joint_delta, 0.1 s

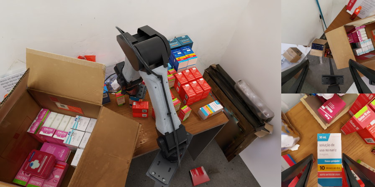R joints -28 124 49 5 19 44, 297 -452 82, 13 -44 -89, -97 -26 -1, 72. L joints 14 76 98 -85 6 11, 268 277 491, 45 1 -89, 3 -100 0, 98. Camera -21 -11 831, 32 -49 -81, -84 -54 -1

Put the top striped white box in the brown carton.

R497524507505500492498
